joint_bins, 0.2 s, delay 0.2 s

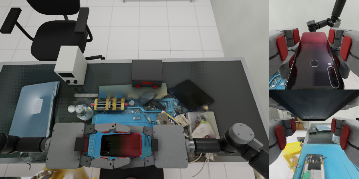R joints -80 72 -135 79 122 -53 71, 295 41 158, 0 100 -1, 100 0 -4, 96. L joints -91 -81 113 -93 -103 67 92, 296 -17 214, 0 -100 7, -100 -1 -3, 75. Torso joints 78. Base. Camera 278 -53 732, 39 2 -92, 0 -100 -2

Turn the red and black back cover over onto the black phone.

124 114 141 127 137 110 123 229 128 128 128 128 128 128 128 177 128 128 128 128
